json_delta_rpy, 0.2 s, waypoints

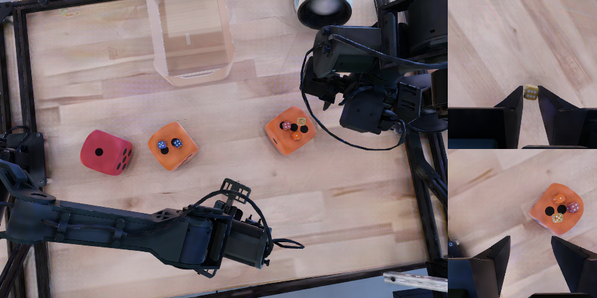R -7 -227 149, -23 12 -97, 44 90 0, 47. L -200 12 46, -13 -20 -97, -85 53 0, 15. Camera -97 -2 703, 9 0 -100, -14 -99 -1

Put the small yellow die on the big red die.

{"right": {"position": {"x": -0.2, "y": 0.3, "z": -0.1}, "grip": 0.60}, "left": {"position": {"x": 28.7, "y": 36.5, "z": 41.8}, "rotation": {"roll": 0.0, "pitch": 0.0, "yaw": 3.5}, "grip": 0.00}}
